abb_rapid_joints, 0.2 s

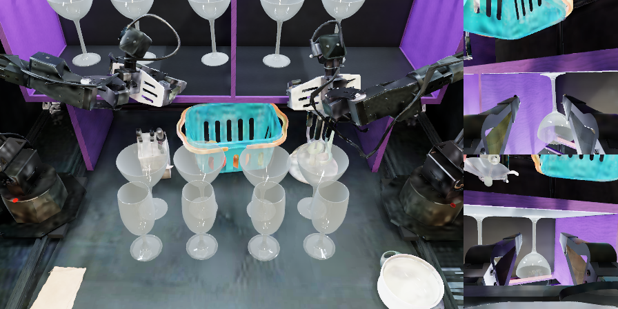R joints 16 -16 33 -73 83 106, 117 -152 289, 90 29 -32, -32 95 -2, 51. L joints -7 -26 43 80 56 -99, 137 139 283, 75 -59 -29, 62 78 2, 51. Camera -635 2 745, 75 0 -66, 1 -100 1
T_ROB_R: MoveAbsJ [15.9,-15.6,32.5,-72.5,83.0,105.7], vmax, fine, tool0;
T_ROB_R: g_MoveTo 51.1;
T_ROB_L: MoveAbsJ [-6.8,-26.2,43.3,80.2,55.7,-98.6], vmax, fine, tool0;
T_ROB_L: g_MoveTo 51.4;

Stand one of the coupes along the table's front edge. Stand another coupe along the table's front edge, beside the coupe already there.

T_ROB_R: MoveAbsJ [1.2,-16.3,32.4,-78.4,68.7,101.6], vmax, fine, tool0;
T_ROB_R: g_MoveTo 51.3;
T_ROB_L: MoveAbsJ [9.7,-20.9,37.3,84.1,40.0,-95.9], vmax, fine, tool0;
T_ROB_L: g_MoveTo 51.6;
